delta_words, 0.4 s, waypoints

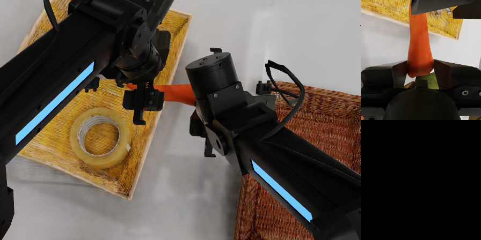R 38 744 248, -13 86 50, 7 -49 87, 43. L -35 702 255, 20 98 4, -10 6 -99, 56. Camera 897, 0 96 26, 100 0 0

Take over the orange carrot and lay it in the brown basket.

R right 58 near 27 tipnear 7 ccw 15 tipright 5 close 43 L left 56 up 18 near 11 tipnear 1 close 1
